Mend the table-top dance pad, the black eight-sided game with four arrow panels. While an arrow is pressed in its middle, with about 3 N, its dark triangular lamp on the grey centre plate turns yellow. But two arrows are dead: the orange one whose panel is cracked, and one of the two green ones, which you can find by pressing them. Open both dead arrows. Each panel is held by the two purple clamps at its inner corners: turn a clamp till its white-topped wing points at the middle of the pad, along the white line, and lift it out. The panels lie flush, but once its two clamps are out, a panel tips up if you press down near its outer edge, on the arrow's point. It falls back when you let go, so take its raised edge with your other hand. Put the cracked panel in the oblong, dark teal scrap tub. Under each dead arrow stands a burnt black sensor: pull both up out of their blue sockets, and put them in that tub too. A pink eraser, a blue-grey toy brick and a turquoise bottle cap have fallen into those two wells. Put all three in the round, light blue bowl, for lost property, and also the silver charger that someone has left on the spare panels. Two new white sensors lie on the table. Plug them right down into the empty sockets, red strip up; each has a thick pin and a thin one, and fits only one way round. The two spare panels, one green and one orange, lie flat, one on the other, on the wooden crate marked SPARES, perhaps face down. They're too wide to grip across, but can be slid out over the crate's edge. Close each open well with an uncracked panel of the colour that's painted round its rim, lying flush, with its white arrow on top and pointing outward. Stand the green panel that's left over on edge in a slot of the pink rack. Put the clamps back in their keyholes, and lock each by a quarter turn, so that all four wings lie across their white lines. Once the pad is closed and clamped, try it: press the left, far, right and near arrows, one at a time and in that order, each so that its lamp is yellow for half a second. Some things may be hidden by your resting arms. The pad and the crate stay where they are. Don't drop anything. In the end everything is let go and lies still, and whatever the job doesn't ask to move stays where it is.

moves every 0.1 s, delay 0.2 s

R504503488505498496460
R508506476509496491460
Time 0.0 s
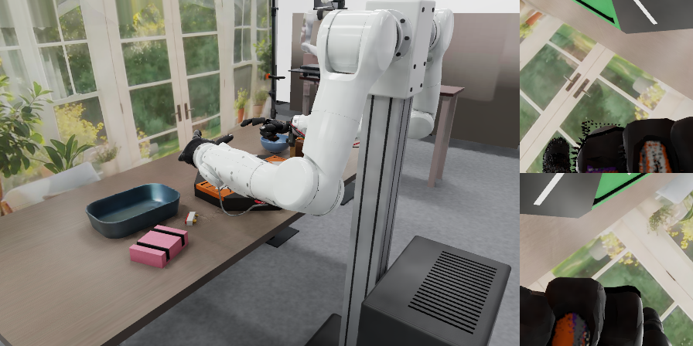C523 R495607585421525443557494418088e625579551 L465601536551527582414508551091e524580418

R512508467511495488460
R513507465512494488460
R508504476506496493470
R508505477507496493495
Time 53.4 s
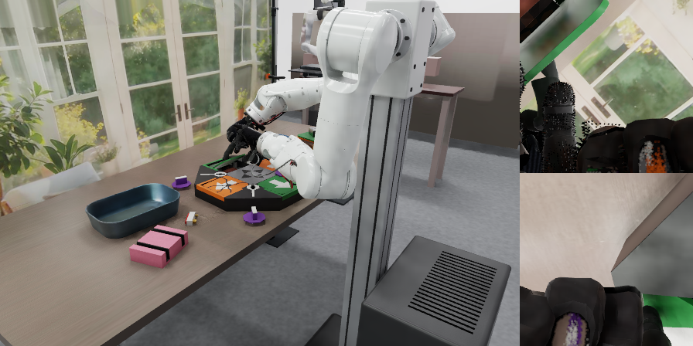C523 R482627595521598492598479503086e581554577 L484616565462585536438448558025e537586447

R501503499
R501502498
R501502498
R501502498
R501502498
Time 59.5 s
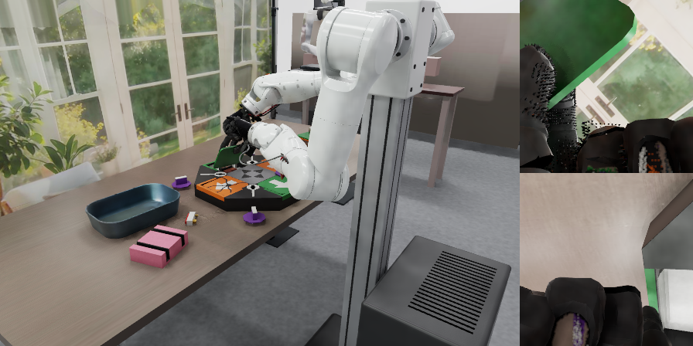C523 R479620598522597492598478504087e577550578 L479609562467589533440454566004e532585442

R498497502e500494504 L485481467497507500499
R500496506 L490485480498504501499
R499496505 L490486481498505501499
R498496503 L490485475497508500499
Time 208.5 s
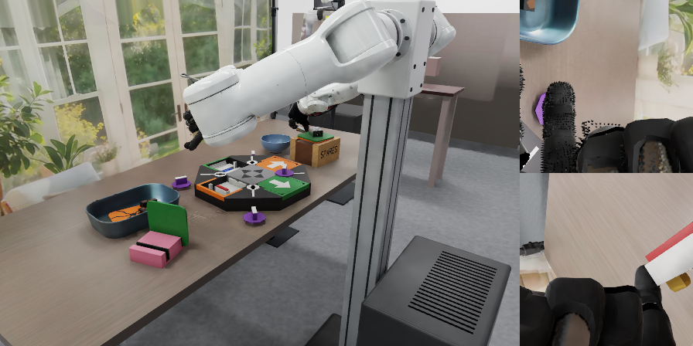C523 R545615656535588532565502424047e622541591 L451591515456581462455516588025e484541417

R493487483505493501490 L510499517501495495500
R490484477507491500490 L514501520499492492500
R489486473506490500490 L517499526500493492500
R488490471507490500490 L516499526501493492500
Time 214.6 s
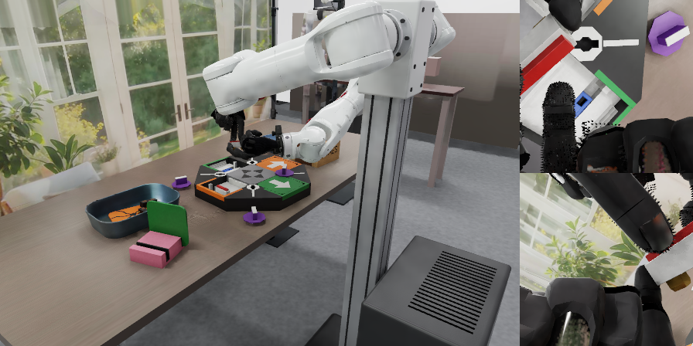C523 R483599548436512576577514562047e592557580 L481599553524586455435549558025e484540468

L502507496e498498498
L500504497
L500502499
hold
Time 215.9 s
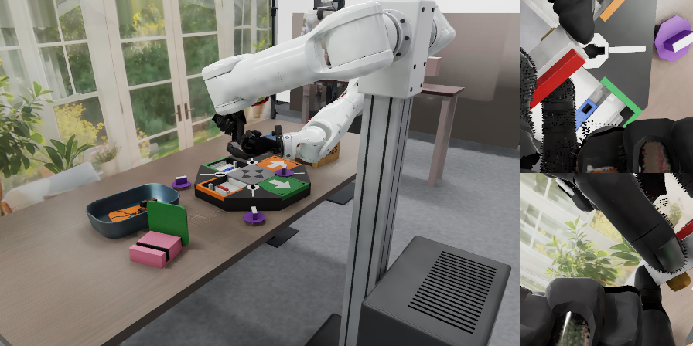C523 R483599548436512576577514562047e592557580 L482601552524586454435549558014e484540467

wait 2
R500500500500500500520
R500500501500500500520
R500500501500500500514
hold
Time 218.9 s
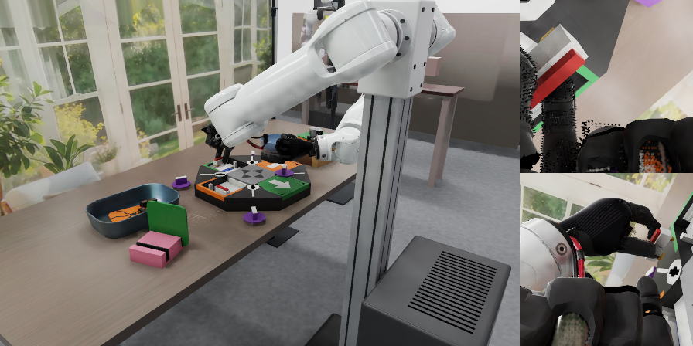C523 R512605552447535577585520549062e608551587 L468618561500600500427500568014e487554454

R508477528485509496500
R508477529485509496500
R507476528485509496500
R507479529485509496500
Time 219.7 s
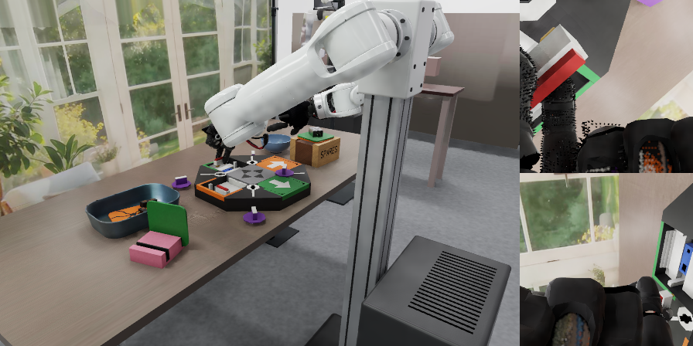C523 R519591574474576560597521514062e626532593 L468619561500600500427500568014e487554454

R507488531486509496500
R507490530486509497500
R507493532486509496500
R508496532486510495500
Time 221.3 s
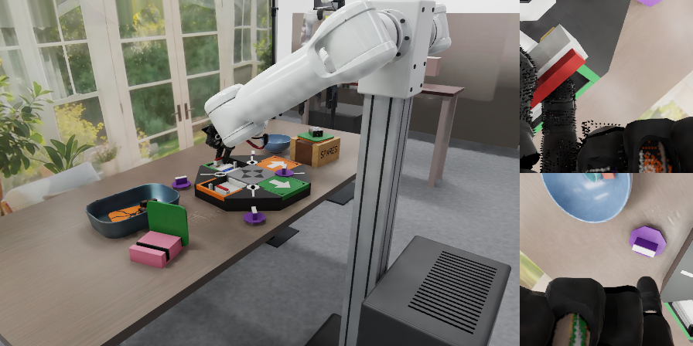C523 R530589612510599488593487465062e637520593 L468619561500600500427500568014e487554454

R502502509495502498500
R501501508496502498500e496506501
R501501507496502499500e497506501
R502504505495502499500
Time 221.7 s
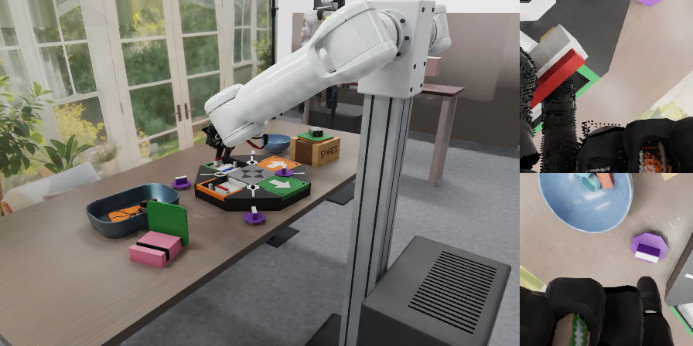C523 R531589616511598482591483463062e635521593 L468619561500600500427500568014e487554454

R502505505496502498500
R500503502
hold
hold
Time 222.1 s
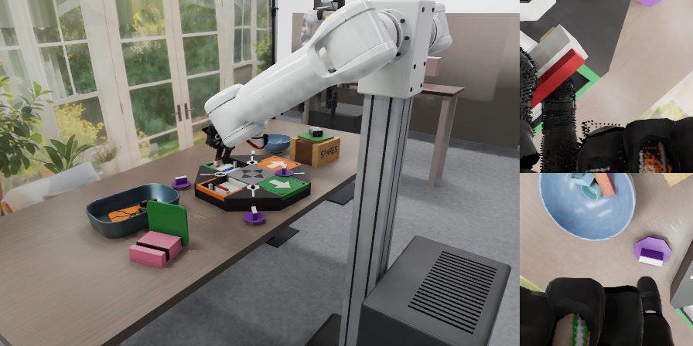C523 R532589618512596476590479461062e634522593 L468619561500600500427500568014e487554454

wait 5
L502503508
L503507516
L504509521
L503509522500500499490
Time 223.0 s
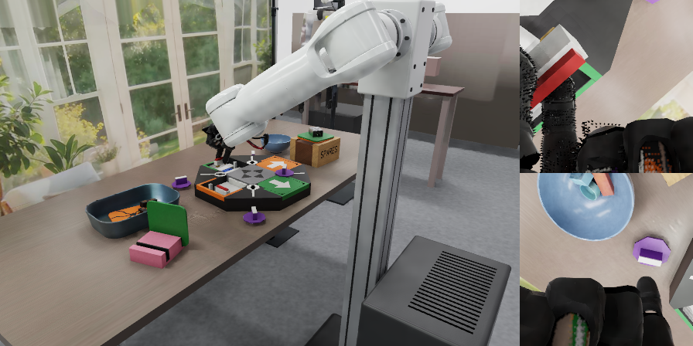C523 R531589618512596476590479461062e634522594 L468619563500600500427500568014e488554457

L503509522
L502509522
L501505513
L501506509500500499490
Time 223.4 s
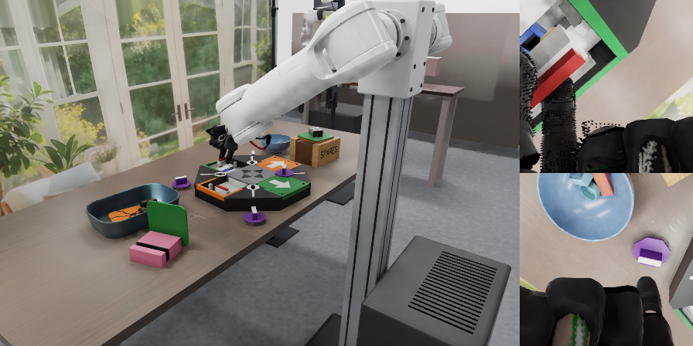C523 R531590618512596476590479461062e634522594 L470623572500600500428500569014e493556465

L500508510
L501507508
L500507503
L499508500
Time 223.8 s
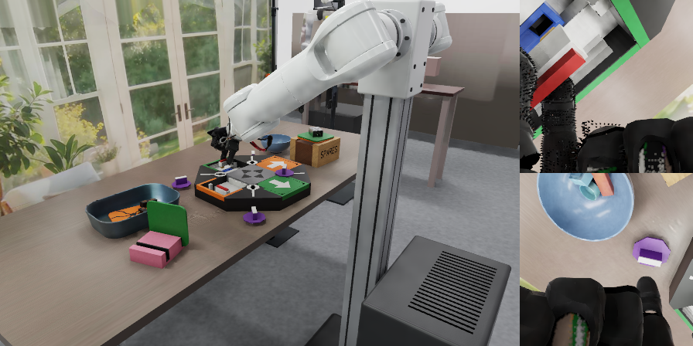C523 R531590618512596476590479461062e634522594 L471626577501600500428501569014e496557471

L499508499
L500504500
hold
L500501500
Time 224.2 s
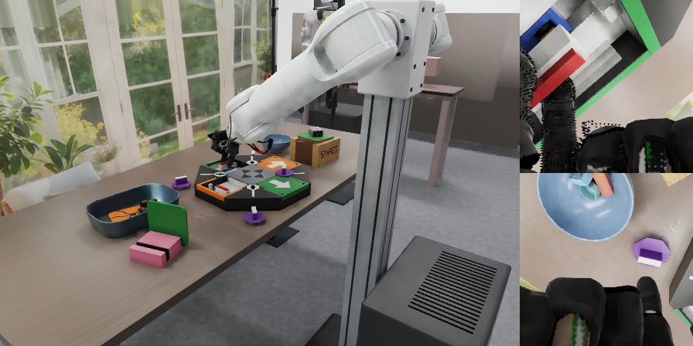C523 R531590618512596476590479461062e634522594 L470629577501600500428501569014e498558472

L500504500
L500505500
L500505500
L500505500
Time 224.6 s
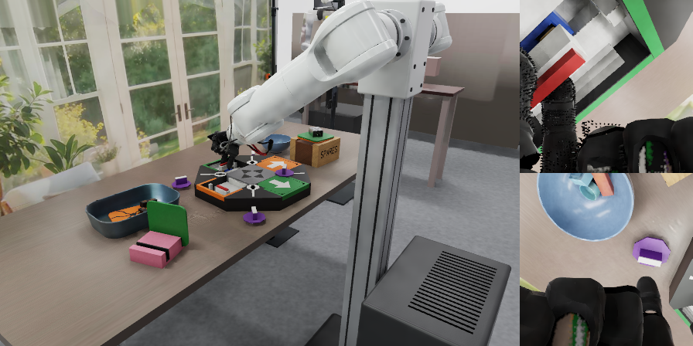C523 R531590618512596476590479461062e634522594 L470630577501600500428501569014e498558473

L500506500
L500504499
hold
hold
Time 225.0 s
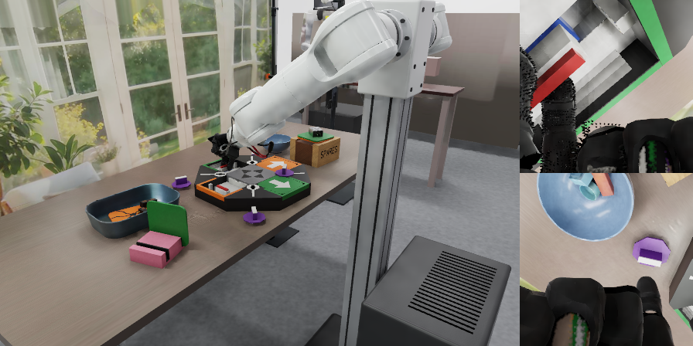C523 R531590618512596476590479461062e634522594 L470632577501600500428501569014e499559473

hold
R509504501500494502493 L500500500500500499514
R518508502499488505493 L500500500500500499509
R528512506498487505500
R530513506498486505500
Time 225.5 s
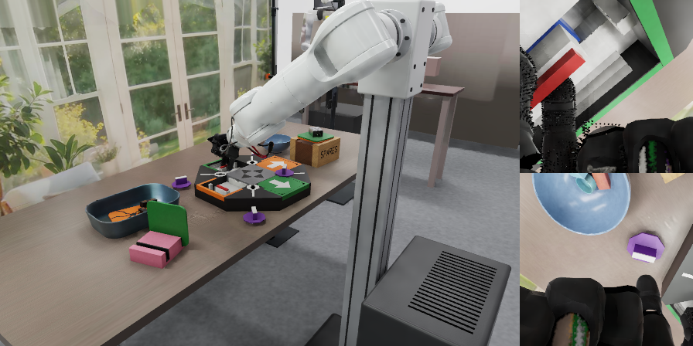C523 R532590617511597476593482469058e635522593 L470632577501600500428501569016e499559473

R530514506499486505500 L499488500
R529514506498487505500 L499477500
R519509504498493502500 L498480501
R516508504499494501500 L499482502
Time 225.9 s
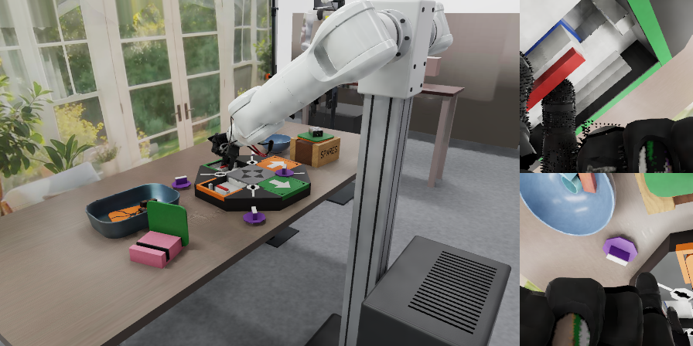C523 R543594618507597476599490491057e641521591 L471630577502600499428502569018e498558472

R514506502499491504500 L499483500
R516508503499493503500 L499481501
R512506502500495501500 L499486501
R510505502499496501500 L499493501
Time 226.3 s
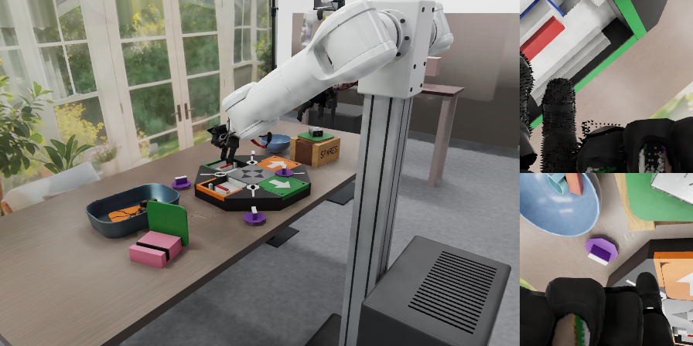C523 R549597619506597475600495504057e642521591 L471623577502600500428502569018e495556471

R509504502499496502500 L498497500
R508505501500496502500 L498499500
R507504500499496501500 L499499500
R507504501499496501500
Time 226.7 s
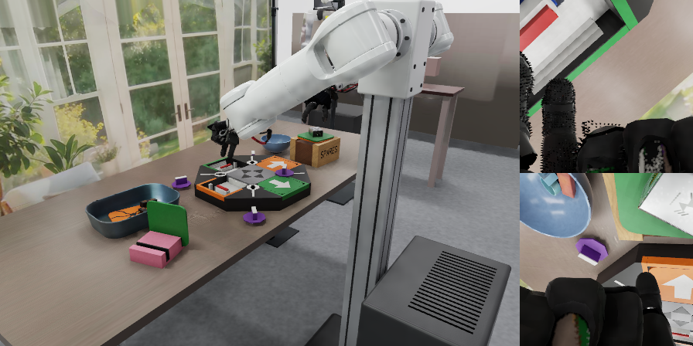C523 R552599620505597475599498511057e642522590 L471621577502600500428502569018e494555470

R507504501500496502500
R505503500
R503502500
hold
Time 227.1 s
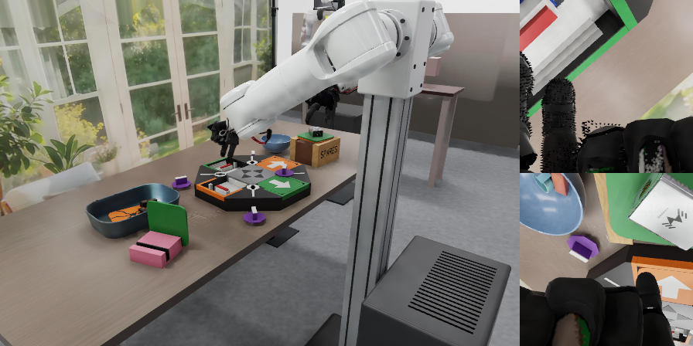C523 R555600620504597475599500516057e641522591 L471621577502600500428502569018e494555470

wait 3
R501508501
R501515502
R500514500
R499511499
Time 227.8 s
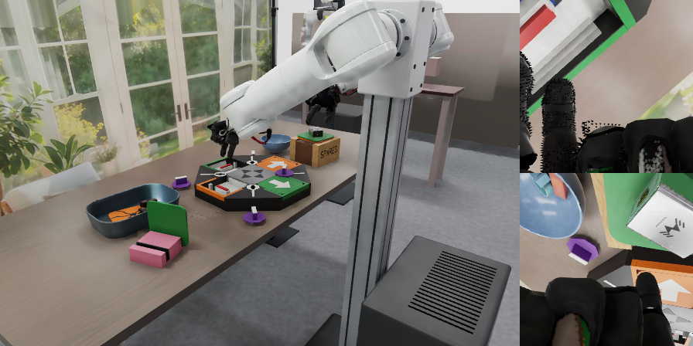C523 R556602621504597475599500516057e641523591 L471620577502600500428501569019e494554470

R499510499
R499510499
R499508499
R499507499
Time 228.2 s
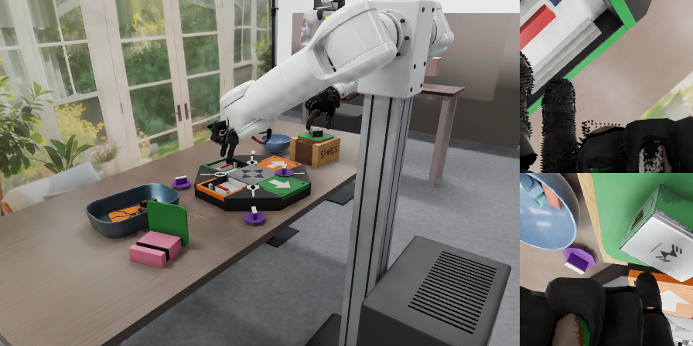C523 R556607621504597475599500516057e639524591 L471620577502600500428501569019e494554470

R499507499
R499508499
R499506499
R499503499
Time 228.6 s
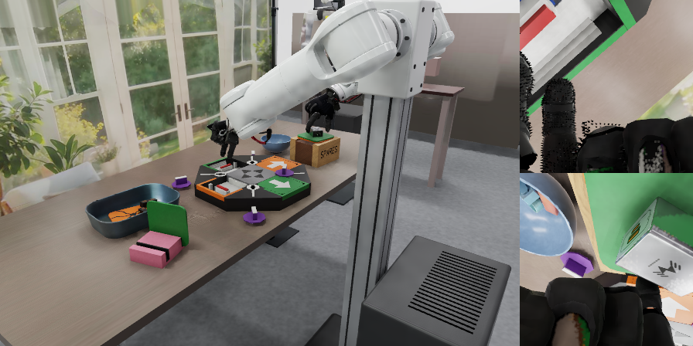C523 R556609621504597475599500516057e638525592 L471620577502600500428501569019e494554470

hold
hold
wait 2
R500500500499499500460
R500500500500499500460
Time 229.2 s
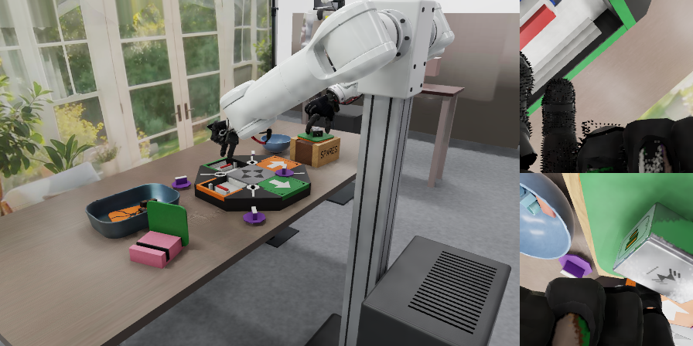C523 R556611621504597475599500517057e637526592 L471620577502600500428501569019e494554470

R500500501500500500464
R500500500500500499464
R500500500500500499464
hold
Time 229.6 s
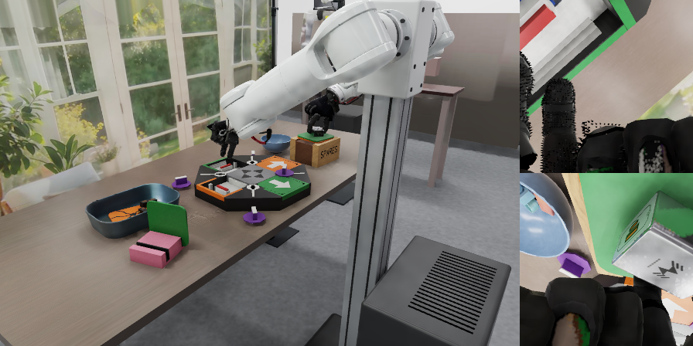C523 R556610621504597474598500517039e637526592 L471620577502600500428501569019e494554470

hold
hold
hold
R499487501
R497475502501501500490
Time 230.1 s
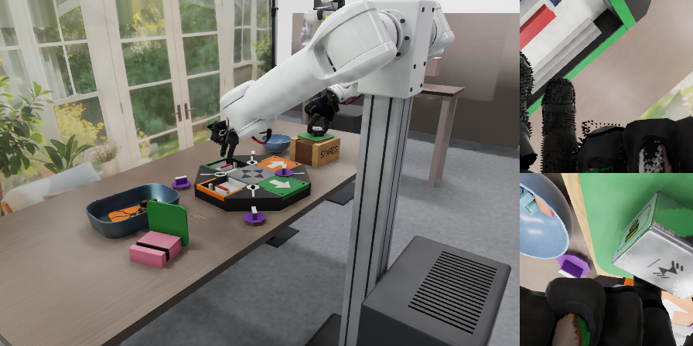C523 R556610621505597474598500517039e637526592 L471620577502600500428501569019e494554470

R484478512504504502490
R473490519506506502490
R470496518506506501490
R469500518505506501490
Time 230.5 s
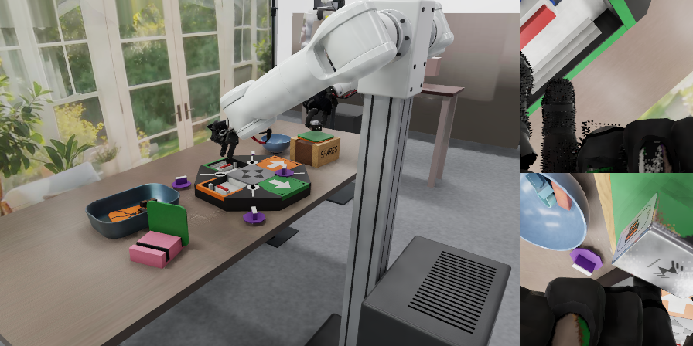C523 R552605623505597477599498513039e637525592 L471620577502600500428501569019e494554470

R469503520505506501490
R468505520506507501490
R478501512504504502490
R478501511503504501490
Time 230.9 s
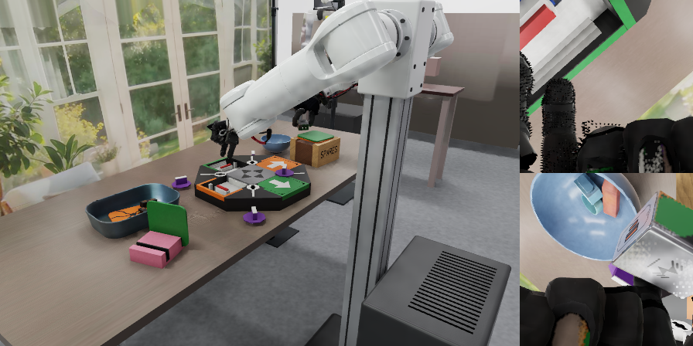C523 R541606631503599485600498504039e630528594 L471620577502600500428501569019e494554470

R473504518505506501490
R466504519506506502490
R478502511503504501490
R479505511503504501490
